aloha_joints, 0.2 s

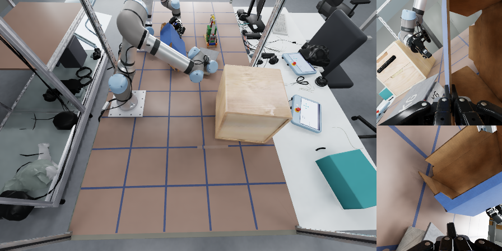R joints 84 -67 99 -83 -44 132, 488 -96 150, -37 76 -53, -23 47 85, 0. L joints -48 -112 -126 -117 37 -147, 397 257 135, 9 -99 -5, -79 -5 -61, 4. Camera 421 -1124 993, 3 49 -87, 100 -3 2
[-0.840, -1.959, -2.191, -2.051, 0.647, -2.566, 0.05, 1.471, -1.167, 1.730, -1.445, -0.774, 2.302, 0.00]

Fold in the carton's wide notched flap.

[-0.845, -1.973, -2.185, -2.044, 0.642, -2.566, 0.00, 1.471, -1.167, 1.730, -1.445, -0.774, 2.302, 0.00]
